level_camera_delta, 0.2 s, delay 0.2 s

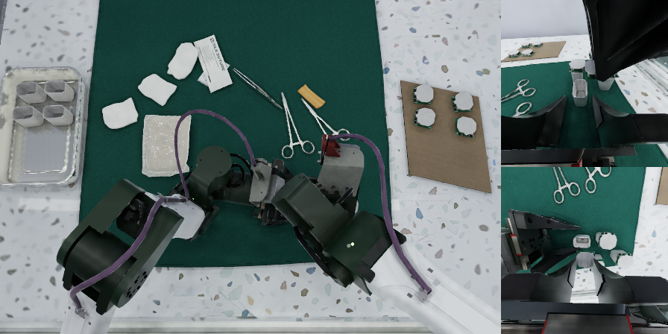R 108 751 98, 6 87 49, 99 0 -12, 34. L 85 814 132, 98 6 -16, -16 -1 -99, 53. Camera 843, -2 97 24, 100 2 0

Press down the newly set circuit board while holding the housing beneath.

R497505513499500500489 L500500500500500500462
